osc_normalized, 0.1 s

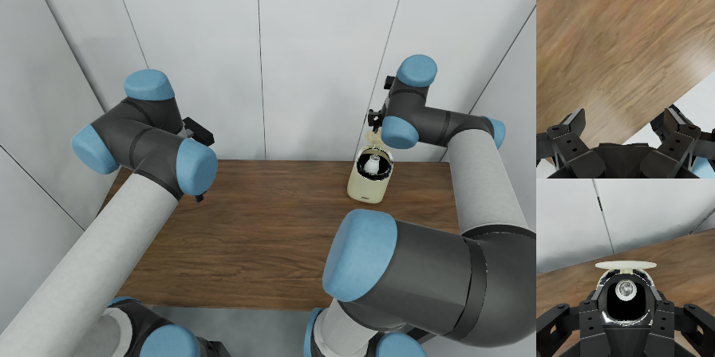R 598 -311 280, 41 -12 -91, -27 -96 0, 47. L 330 244 308, -1 -1 -100, -67 -74 1, 85. Camera -106 15 859, 65 4 -76, 4 -100 -2

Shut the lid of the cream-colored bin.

[0.087, -0.025, 0.018, -0.001, -0.002, -0.009, 0.84, 0.000, 0.000, 0.000, 0.000, 0.000, 0.000, -1.00]
